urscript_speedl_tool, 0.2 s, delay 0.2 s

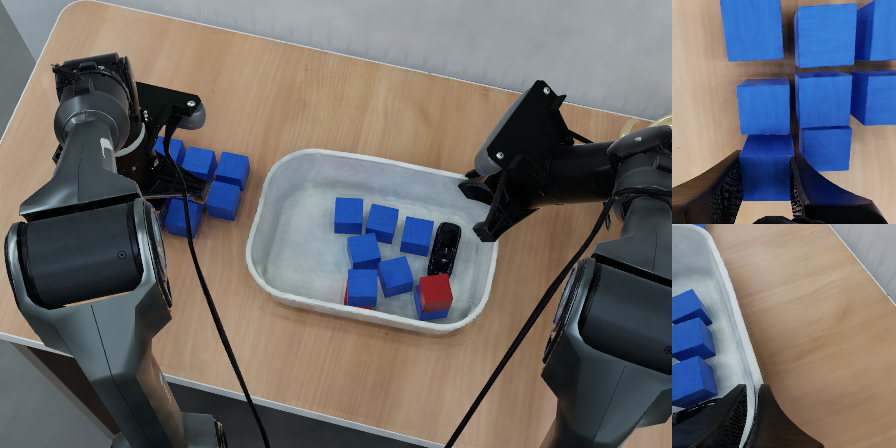R 151 890 472, -60 73 32, 57 11 82, 10. L -213 914 458, 1 100 -3, 97 -1 -26, 29. Camera 959, 0 90 43, 100 0 0

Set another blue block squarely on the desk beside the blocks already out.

speedl(in_tool([0.000, 0.000, 0.000, 0.00, 0.00, 0.00]), a=5) # right
rq_move(242) # right
speedl(in_tool([0.000, 0.000, 0.000, 0.00, 0.00, 0.00]), a=5) # left
rq_move(255) # left
